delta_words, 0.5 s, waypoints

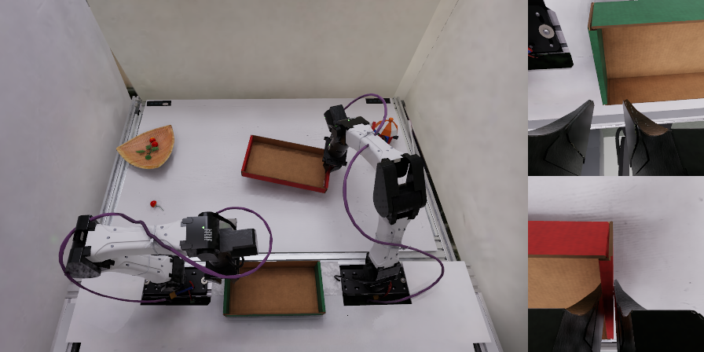R 217 882 551, -3 97 23, 98 8 -20, 8. L -112 816 165, 6 100 2, 100 -6 0, 36. Camera 937, -1 86 51, 100 1 0

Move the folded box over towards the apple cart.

R right 5 down 2 away 14 tipaway 1 cw 2 close 8 L left 7 down 4 near 8 ccw 2 tipleft 2 open 1
